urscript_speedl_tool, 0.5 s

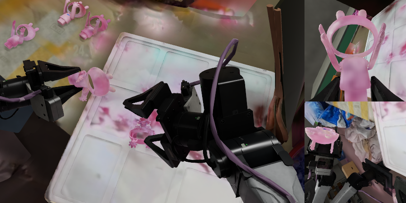R -21 573 251, -79 51 34, 37 84 -41, 90. L -155 602 358, 91 18 37, 7 82 -57, 34. Camera 814, 0 89 46, 100 0 0

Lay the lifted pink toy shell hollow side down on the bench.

speedl(in_tool([0.013, 0.025, 0.042, -0.63, 0.28, -0.37]), a=5) # right
rq_move(0) # right
speedl(in_tool([-0.196, -0.064, -0.027, 0.05, -0.60, -0.81]), a=5) # left
rq_move(198) # left
